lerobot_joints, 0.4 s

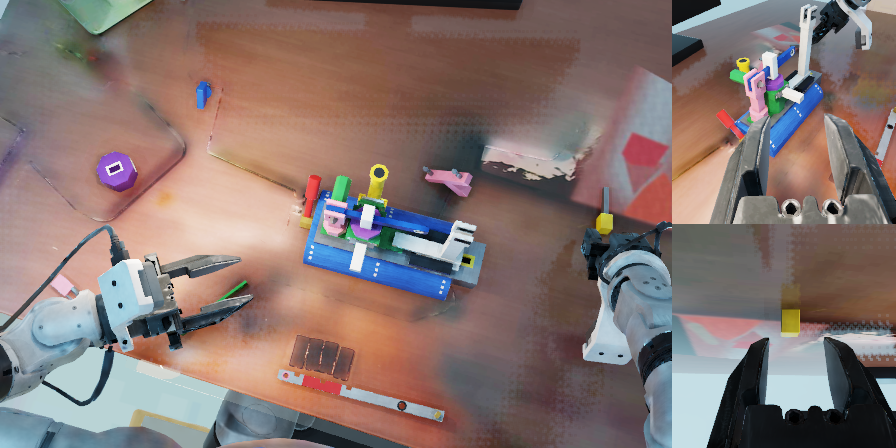R joints -78 -58 123 22 -57 -3 0, 370 -240 38, 59 9 -81, -14 99 0, 36. L joints -26 103 -91 -22 -65 -55 -22, 197 132 155, 55 -82 -16, -82 -56 6, 36. Camera 97 3 961, 22 6 -97, 26 -96 0
{"right_j1.pos": -78.1, "right_j2.pos": -58.0, "right_j3.pos": 123.5, "right_j4.pos": 21.8, "right_j5.pos": -57.2, "right_j6.pos": -3.1, "right_j7.pos": -0.4, "right_grip.pos": 43, "left_j1.pos": -26.2, "left_j2.pos": 103.0, "left_j3.pos": -90.5, "left_j4.pos": -22.0, "left_j5.pos": -64.5, "left_j6.pos": -55.4, "left_j7.pos": -21.9, "left_grip.pos": 42}

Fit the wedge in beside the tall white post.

{"right_j1.pos": -76.5, "right_j2.pos": -54.9, "right_j3.pos": 123.1, "right_j4.pos": 27.2, "right_j5.pos": -55.9, "right_j6.pos": -4.1, "right_j7.pos": -1.8, "right_grip.pos": 45, "left_j1.pos": -26.2, "left_j2.pos": 103.0, "left_j3.pos": -90.5, "left_j4.pos": -22.0, "left_j5.pos": -64.5, "left_j6.pos": -55.4, "left_j7.pos": -21.9, "left_grip.pos": 43}
